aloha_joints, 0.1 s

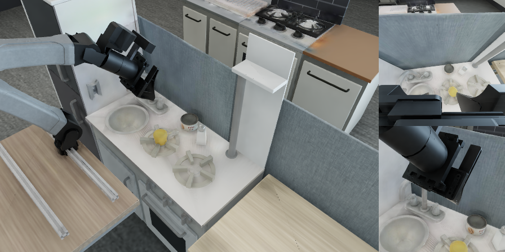R joints -12 56 42 -30 -1 -3, 263 -51 190, 71 -12 -69, -15 -99 1, 74. Camera -179 -695 796, 50 51 -70, 71 -70 0
[-0.202, 0.969, 0.729, -0.524, -0.026, -0.044, 1.00]

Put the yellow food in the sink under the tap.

[-0.291, 0.922, 0.589, -0.451, -0.086, -0.100, 1.00]
